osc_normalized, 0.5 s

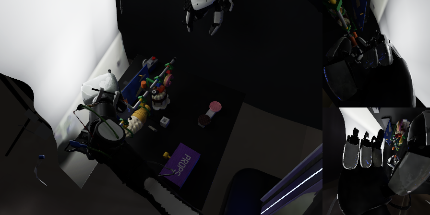R 431 -289 202, -12 56 -82, -98 -22 -1, 58, tips 34 113 73, 37 30 79, 22 74 7, 37 72 -7, 50 71 -23. L 520 123 232, -32 -57 -76, 82 -57 8, 13, tips 25 -90 76, 25 -49 77, 19 -76 9, 34 -74 0, 49 -77 -18. Camera 273 443 832, 21 -50 -84, -92 -40 0

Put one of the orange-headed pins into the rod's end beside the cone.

[0.000, 0.000, 0.000, 0.000, 0.000, 0.000, -0.36, 0.000, 0.000, 0.000, 0.000, 0.000, 0.000, 0.000, 0.000, 0.000, 0.000, 0.000, 0.000, 0.000, 0.000, 0.000, 0.031, 0.169, -0.085, 0.012, 0.012, 0.224, 1.00, 0.000, 0.000, 0.000, 0.000, 0.000, 0.000, 0.000, 0.000, 0.000, 0.000, 0.000, 0.000, 0.000, 0.000, 0.000]
